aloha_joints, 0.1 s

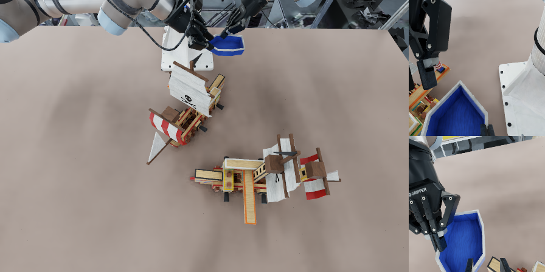R joints 19 -56 109 -51 112 8, 248 79 262, -8 72 -69, 99 -4 -16, 37. L joints 0 -85 -133 -136 -81 6, 158 142 224, 13 -62 -78, -99 0 -16, 4. Camera 803 7 704, -42 7 -91, 6 100 5
[0.008, -1.492, -2.327, -2.369, -1.412, 0.110, 0.05, 0.324, -0.986, 1.905, -0.899, 1.959, 0.138, 0.43]

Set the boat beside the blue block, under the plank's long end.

[0.008, -1.491, -2.327, -2.369, -1.412, 0.110, 0.00, 0.298, -0.916, 1.815, -0.878, 1.934, 0.137, 0.26]
